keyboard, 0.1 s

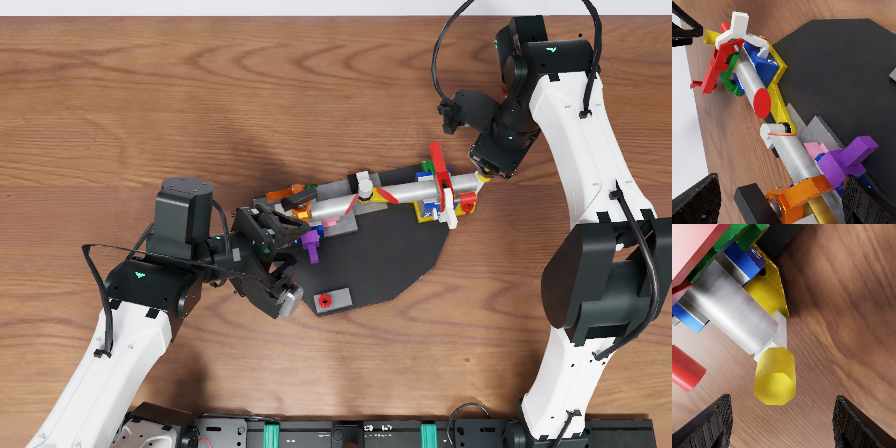R 243 776 368, 0 100 1, 56 -1 83, 49. L -54 736 223, 74 59 32, -35 75 -56, 59. Camera 908, 0 95 32, 100 0 0

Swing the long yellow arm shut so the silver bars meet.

R> f4
